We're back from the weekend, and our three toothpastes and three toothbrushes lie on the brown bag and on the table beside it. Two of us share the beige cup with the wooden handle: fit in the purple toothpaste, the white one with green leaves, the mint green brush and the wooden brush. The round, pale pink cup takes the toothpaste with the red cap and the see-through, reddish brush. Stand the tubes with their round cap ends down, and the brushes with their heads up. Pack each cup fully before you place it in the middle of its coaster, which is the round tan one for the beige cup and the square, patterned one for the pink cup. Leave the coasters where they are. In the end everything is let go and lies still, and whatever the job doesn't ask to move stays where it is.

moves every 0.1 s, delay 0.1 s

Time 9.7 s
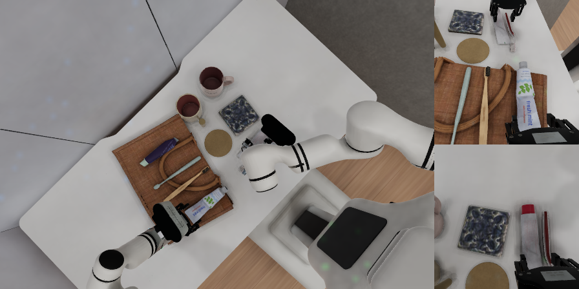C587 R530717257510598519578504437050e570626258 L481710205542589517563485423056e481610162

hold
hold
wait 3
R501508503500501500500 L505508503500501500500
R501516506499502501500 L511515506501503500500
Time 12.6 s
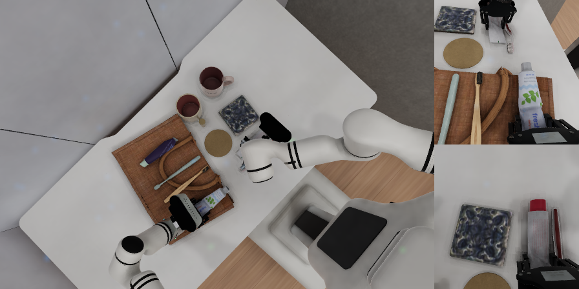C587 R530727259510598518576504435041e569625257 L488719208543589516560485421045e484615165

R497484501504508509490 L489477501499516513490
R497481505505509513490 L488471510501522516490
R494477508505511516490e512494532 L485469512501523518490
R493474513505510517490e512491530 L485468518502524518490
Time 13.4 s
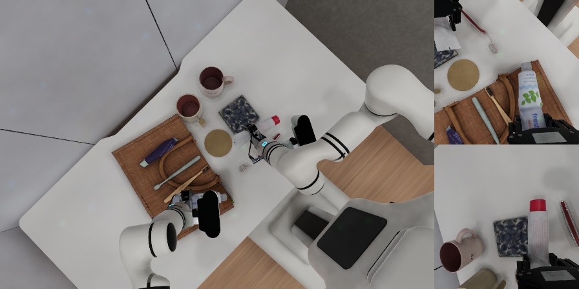C587 R523705270474589537539545419041e580623277 L480696217504600506503506400045e478588166

R487471523504508520490 L488473527507524516490
R485471525503508520490 L489475528509523516490
R485473525502507520490 L489476530510522516490e500490494
R483474527502506521490 L489478531510522516490e500496493
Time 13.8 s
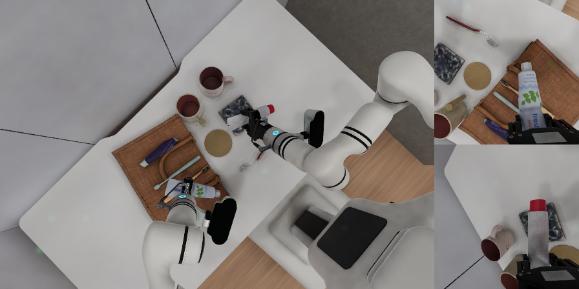C587 R518695279456578545516556419041e586623283 L476687228488598518471514405045e479581167

R483476526501506521490 L491481531511521516490
R482478526499505522490 L493484533512520516490
R480480526498504522490 L493485535513520517490
R480483527496504521490 L494487538514519517490
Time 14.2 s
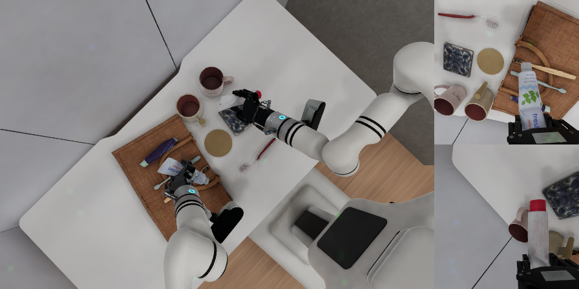C587 R509683292435557551486557419041e597626287 L472678244473586544437519425045e478583164

R479485527495504521490 L497491540514518517490
R478488527494504520490e526514499 L501495543515516518490
R477491527492503520490e523516495 L503497547516515518490
R476495525489503519490 L505501551515514518490
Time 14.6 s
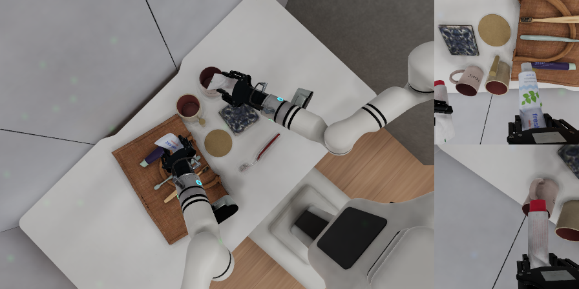C587 R499676303422538550466541416041e606631288 L471674262467564570416514447045e479596164

R476499525489502518490 L505503555516512519490
R476500522489502516490 L510506558515509517490
R480505519489502512490 L513511558512507514490
R483504514491501509490 L515509548507505508490
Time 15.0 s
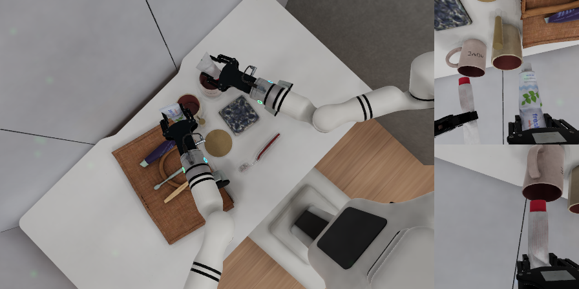C587 R490675312416525548455517412041e608635284 L470674286463537585408501460045e486616169

R487505511493501507490 L515508536502503502490
R493504506497501503490 L509502520
R497503501 L505499508
R498499499 L502500502
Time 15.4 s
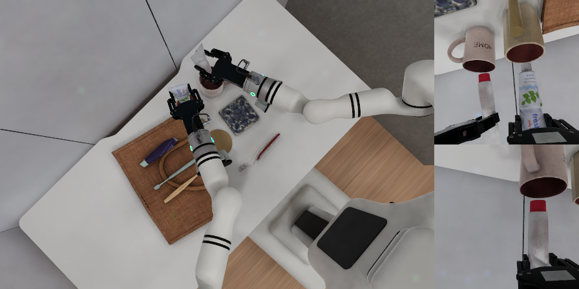C587 R487677315415523547454510412041e607637281 L474676294464535587408500462045e491623176

R498498499
R499499500 L502499502
R499498500 L502500501
hold
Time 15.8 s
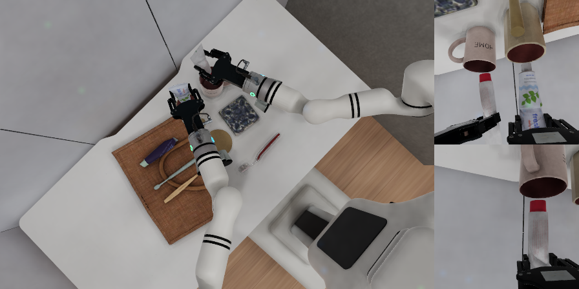C587 R487677315415523547454510412041e606638281 L474676294464535587407500462045e492623176

hold
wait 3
R499509500499499501490 L498508502501498500490
R499517500 L497515504501496500490
R503527501 L502524503
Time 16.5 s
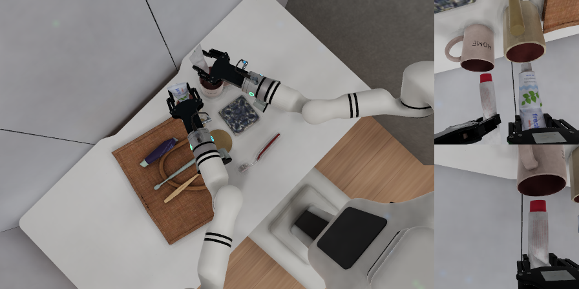C587 R486679315414522546455508411041e606639280 L472679295461534586409500459045e494626177

R504528500 L505526502
R505530499 L504529499
R505529498 L504528499
R504528499 L505532498
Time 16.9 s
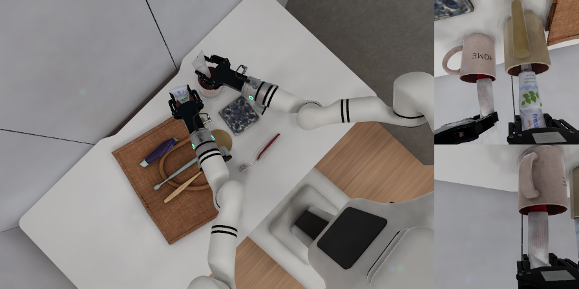C587 R487690314414523546454507411041e603641275 L472685297460530587409499458045e501632179

R503525499 L507540494497501498490
R502519499 L506525499
R502514499 L506516501
R502511500 L504512502
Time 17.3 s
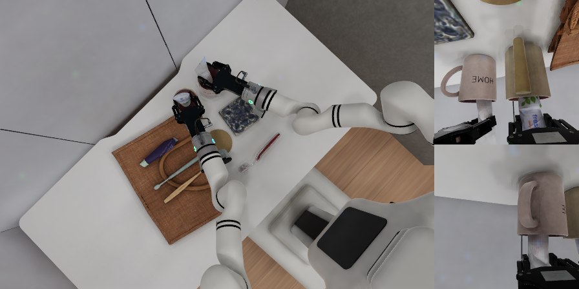C587 R488697314414523546454508411041e598642271 L473698294461534586409501458045e507636182

R502512500 L503512501
R501509499 L503508502
R500506499 L504505502
R500502500 L503501502
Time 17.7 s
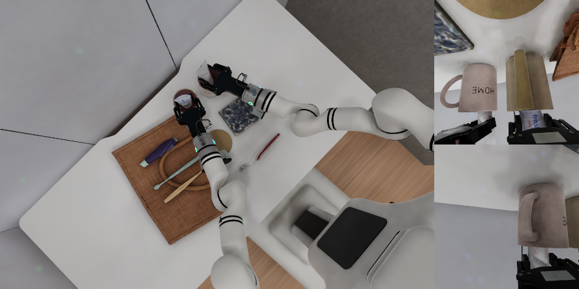C587 R488701314414523546454508411041e595642269 L473702294461534586409501459045e511636185

hold
hold
hold
R501500500500500501514
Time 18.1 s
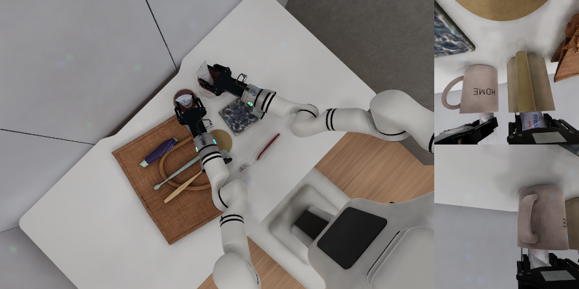C587 R488701314414523546454508411041e595642268 L474702294461534586409500459045e511636185

R501500500500500501513
R500500500500500500509
hold
hold
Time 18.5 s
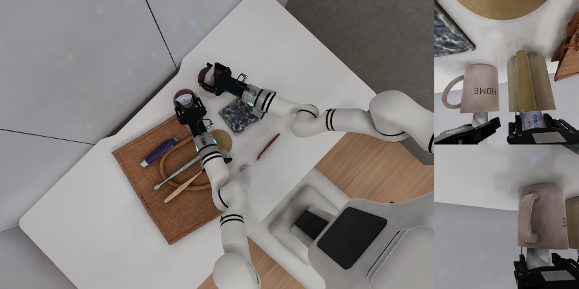C587 R488701314414522546454508411052e594642268 L474702295462534586409500459044e511636186

hold
hold
R507496497 L498500502499500499490
R514491494 L497501504497500498490
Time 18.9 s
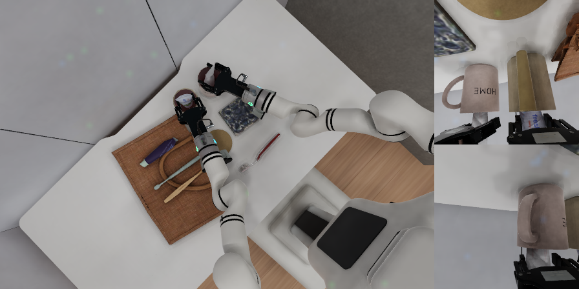C587 R488701313414522546454509411052e596643268 L474702295462534586409500459044e511636186

R520486492 L495500504496500498490
R522483491 L495500504496500498490
R521478491 L495500505497500497490
R519475492 L495499505497499497490
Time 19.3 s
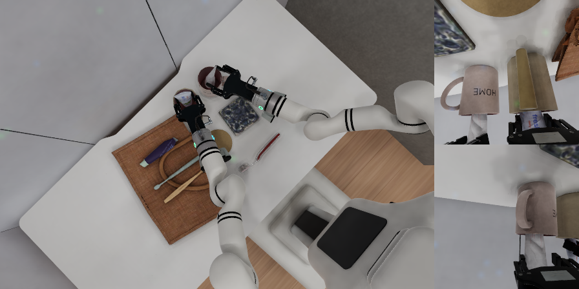C587 R497694309414523546455509411052e611644273 L473703297464541584408501460044e510634187

R513478494 L494499504496499499490
R508484496 L496500504497499497490
R504491499 L498500503
R502497501 L497499501
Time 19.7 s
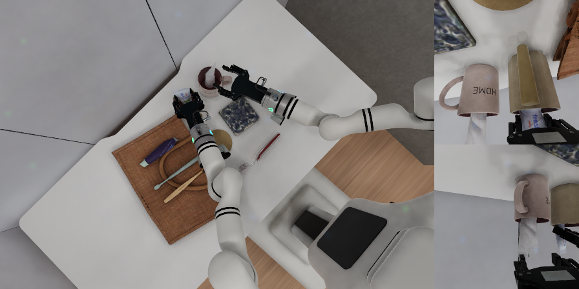C587 R500687307414522546455508411052e619644275 L472703299464545582409501459044e509632189

L497500499
hold
hold
hold
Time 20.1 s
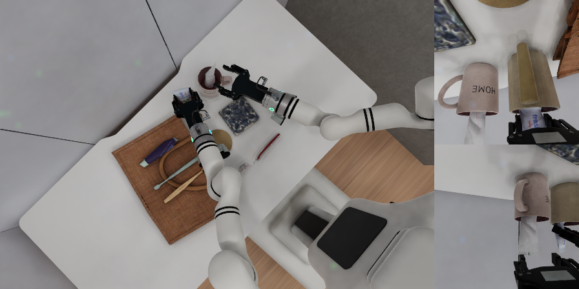C587 R500687307414522546454508411052e619644275 L472703299464545582409501459044e509632190

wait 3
L500500500500500500514
L500500500500500500513
L500500500500500500510
hold
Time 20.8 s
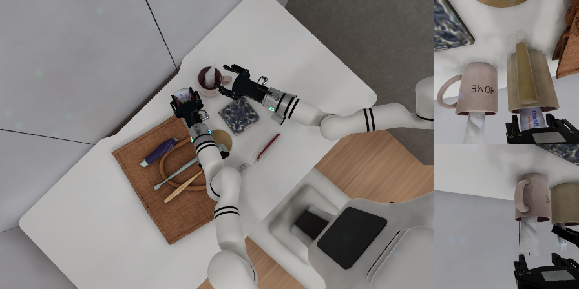C587 R501687307414522546454508411052e619644275 L472703299464545582409501459056e509632190

hold
hold
hold
L504493493
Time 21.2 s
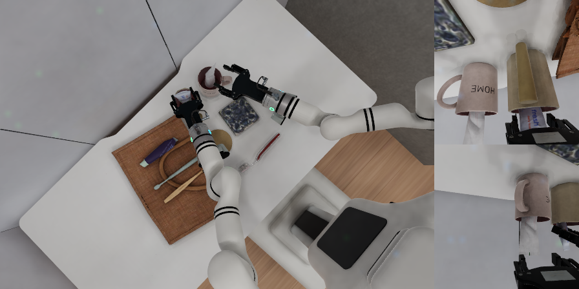C587 R500687307414522546454508411052e619644275 L472703299464545582409501459056e508632189

L507485486
L501489480501492493500
L494492481501487491500
L496495479501483486500
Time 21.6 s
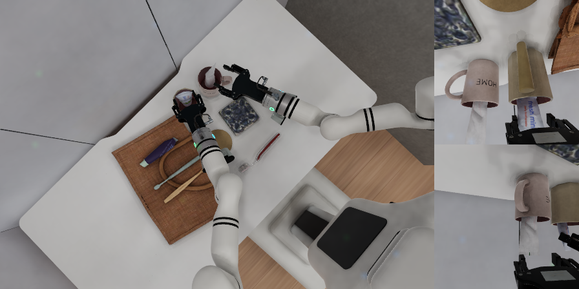C587 R500687307414522546454508411052e619644275 L474697293460546579412506452056e501630182

L494498474501480483500
L487501468502477482500
L484504464502477482500
L483508462502478482480
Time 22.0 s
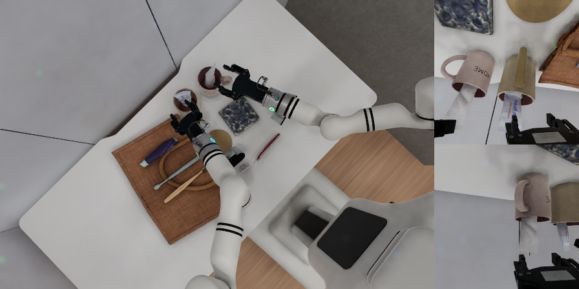C587 R500687307414522546454508411052e619644275 L469697281451557566436527428056e498629179

L481509461502478482480
L480511459503477482487e490495486
L480511460503478482500
L479511461503479482500
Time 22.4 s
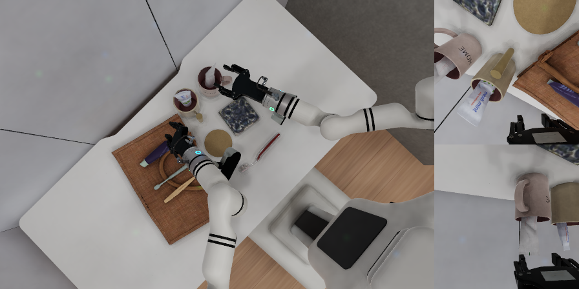C587 R500687307414522546454508411052e619644275 L461701266449568552472543414037e494628173

L479512461504478481500
L481514462504478481500
L481514464504479481500
L483514469504479481500
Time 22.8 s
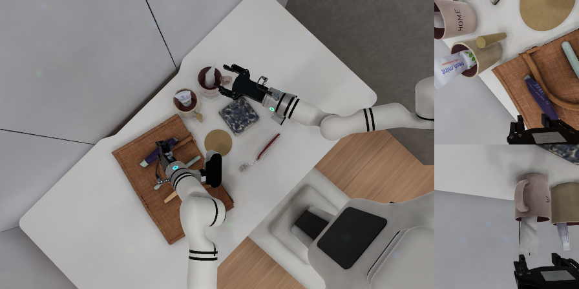C587 R500687307414522546454508411052e619644275 L452706251455580540513551415037e491627167

L484514473504479480500
L490512484504482482500
L492509491504485485500
L498506499504490489500
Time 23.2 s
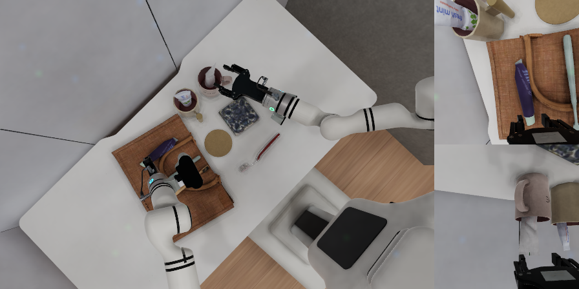C587 R500687307414522546454508411052e619644275 L446711243467588533548546425037e489625166

L500504501503493492500
L502502503501497496500
L503501503
L504501503
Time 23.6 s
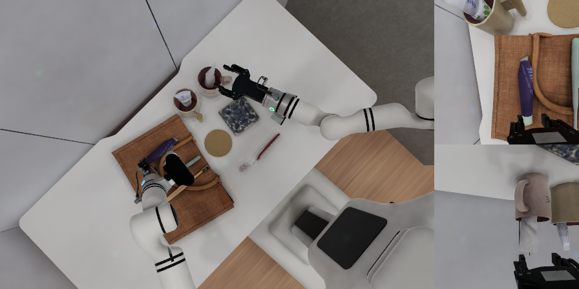C587 R500687307414522546454508411052e619644275 L446711243470590533555544429037e489624168

L503501501
L503501501
L503501501
L503501501
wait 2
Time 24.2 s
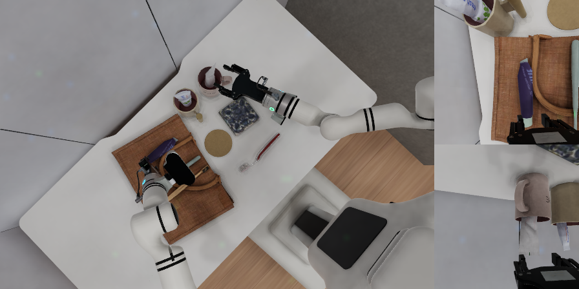C587 R500687307414522546454508411052e619644275 L446712243471590533555544429037e490624169

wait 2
L499508504
L497516508500501500500
L497519511
L496518512
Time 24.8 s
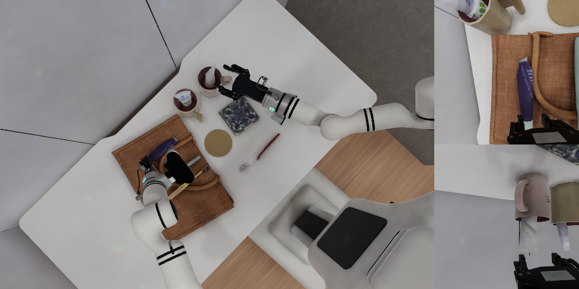C587 R500687307414522546454508411052e619644275 L445717245471590533555544428037e492625173

L497514510
L499509508
L499506506
L499504504
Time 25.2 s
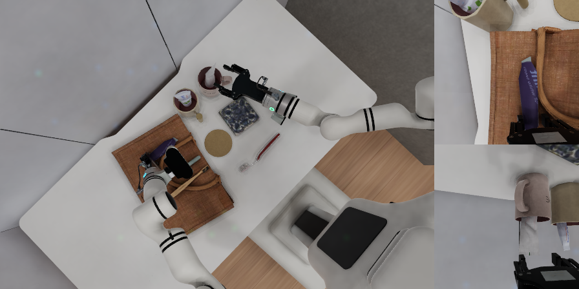C587 R501687307414522546454508411052e619644275 L444722247471590533555544428037e495625180

L500502504501500500477
L500501502501500500477
L499500501500500500486
L499500501500500500488
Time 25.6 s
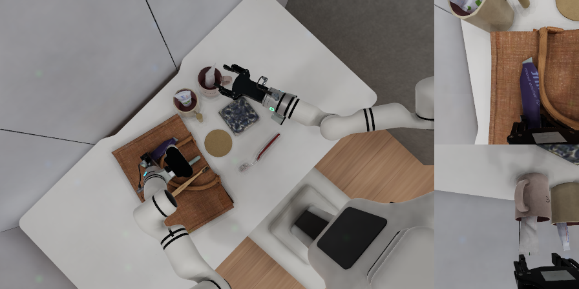C587 R501687307414522546454508411052e619644275 L444723248471590533555544429027e496625182

L500500501500499500488
L500500501501499500488
hold
L498500498
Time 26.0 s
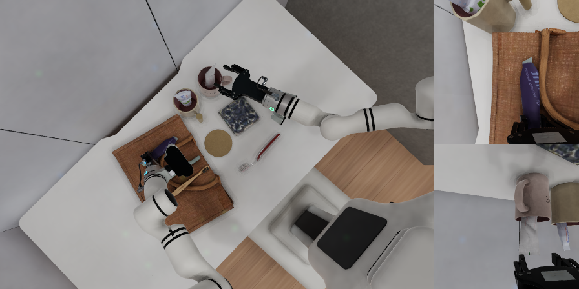C587 R501687307414522546454508411052e619644275 L444723249472590534555544429027e496625182

L498500499
hold
hold
hold
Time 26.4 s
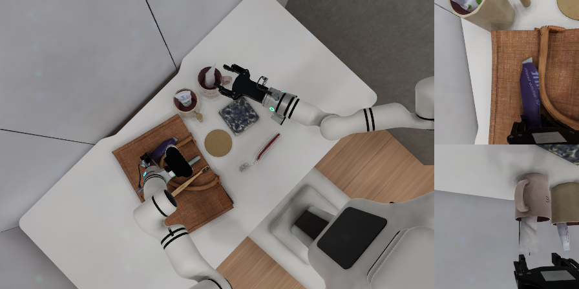C587 R501687307414522546454508411052e619644275 L443723248471590534555544429027e495625180

hold
L502490499
L503480497501501500490
L503476494506507498490
L506476493512510496490
L515473497517509490490
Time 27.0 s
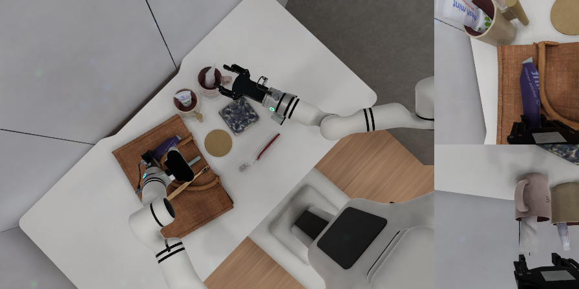C587 R501687307414522546454508411052e619644275 L448713250479586546550550429027e491626170

L523471501518510486490
L530470507518506482490
L535472511516503478490
R501495490497498499500 L537475513514501477490
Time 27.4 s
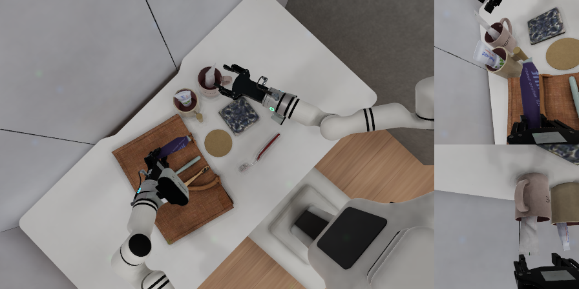C587 R501687307414522546454508411052e620644276 L460700253506574567555554436027e490627159

R503490480494496498500 L539476517513498476490
R504480466490494499500 L541478519512496475490
R506475458488493498500 L539481518511494475490
R506470451486493496500 L536484517510491476490
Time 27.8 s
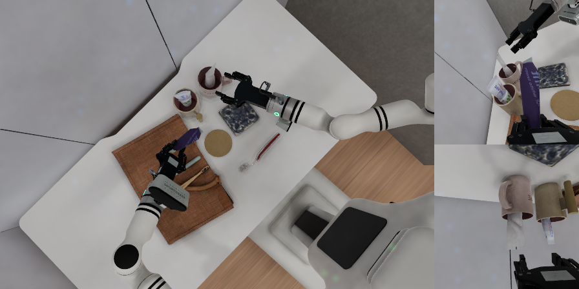C587 R502681295412531537460497408052e622640280 L475690260524556579576540449027e493631159

R505466449485495495500 L533486516509489477490
R501465449484500495481 L524491512508489480490e518518487
R499467452484504493481 L517495508507489483490e517515489
R492471459486511494489 L508497503505491488490
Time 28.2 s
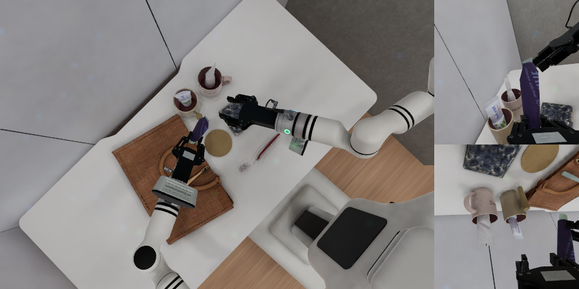C587 R504670277417547529458479412036e613636283 L485685265525539588592519466027e499637156

R488476466488516495500 L505499501504494492490
R486486469489520495500 L501500501502497495490
R484492475491523496500
R485498480493521497500
